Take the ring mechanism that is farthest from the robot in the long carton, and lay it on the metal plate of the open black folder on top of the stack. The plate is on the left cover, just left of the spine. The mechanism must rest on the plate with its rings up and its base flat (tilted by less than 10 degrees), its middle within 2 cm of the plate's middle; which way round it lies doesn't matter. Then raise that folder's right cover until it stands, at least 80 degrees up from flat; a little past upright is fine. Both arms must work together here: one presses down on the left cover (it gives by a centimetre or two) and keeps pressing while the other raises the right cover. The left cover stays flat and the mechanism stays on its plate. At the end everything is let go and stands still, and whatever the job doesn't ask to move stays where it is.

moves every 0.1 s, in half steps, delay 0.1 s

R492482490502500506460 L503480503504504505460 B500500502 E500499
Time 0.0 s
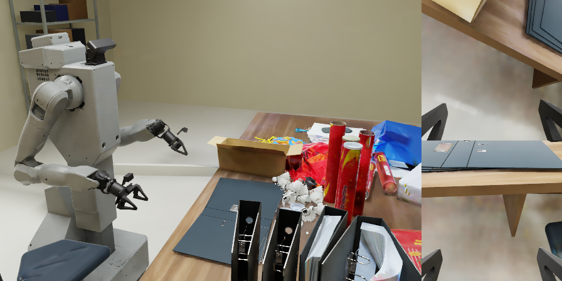C520 R426712623588535467465501406089e279700685 L467700739573563472499460408089e336706792 E500544

R482472479504502511460 L510462509509508507460
R475442464505502515469 L522428513514514510468e588488532
R470426458507502519489 L531408515513520500489e603452599
R482444473502500512500e495444468 L523432517513516502500e575430597
R496466489e490434482 L518454521514508504500e543426561
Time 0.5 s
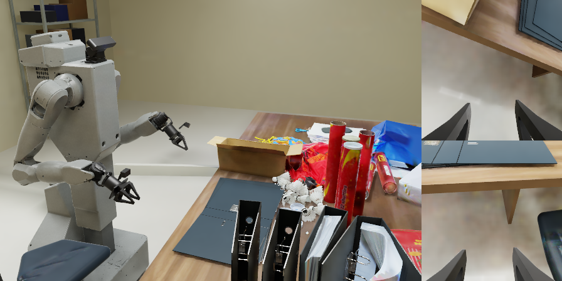C520 R421703617583546468464501407043e280698681 L467691739566568469493465407043e344704795 E500544

R499494504 L511474513513500508500
R479474482507502514500 L517456511510508505500
R479468482507502513500 L513458508508510506500
R490468484 L516462516510504505500e527426533
R499486498 L514476514511498507500
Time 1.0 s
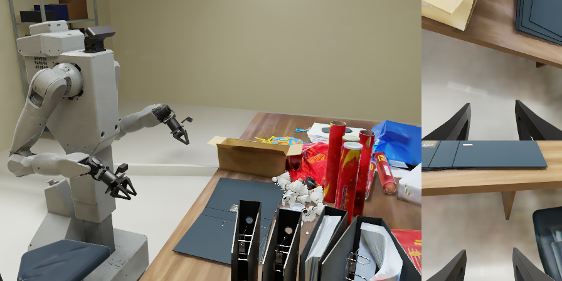C520 R419697614581550469464501407043e278686678 L469685742561574470488471405043e351690807 E500544

R481470483505502513500 L516456509508508506500
R481466481504502511500 L513456508508508506500
R490468484e491430486 L518462515511504507500e526424527
R488464485501502508500e490430478 L535464520513506506500
R486478490504502511500 L525472510512504509500
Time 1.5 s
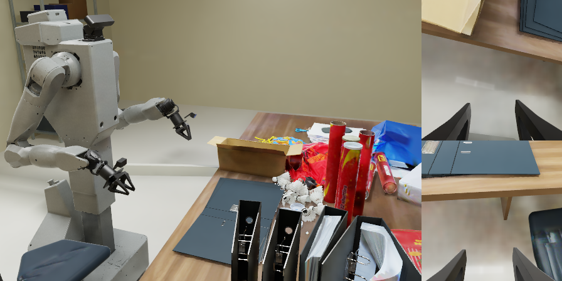C520 R418691612579553471464501407043e278673676 L471680743556578472486475404043e357675814 E500544

R477458472502502512500 L541460519513510506500
R485466482501502508500 L534464518513502506500
R482466479502502512500 L535464515513506508500
R478456474505502513500 L555468519517508511500
R474442469506502517500 L573470521519514512500
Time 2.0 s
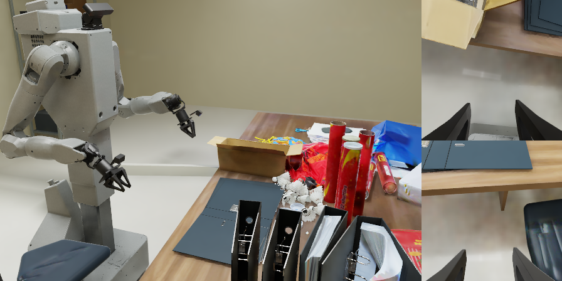C520 R414685608574561471463501407043e277661671 L476677744547584474481481404043e368658821 E500544

R477438464503502514500e497450455 L590464534522510507500e664348599
R484448478503500509500e495468457 L597462534520510508500e668354591
R487462481501500510500 L598476531519512512500e664372567
R486478486503502509500 L607486539522514514500e653390543
R494486489 L620478545523512511500e652386533
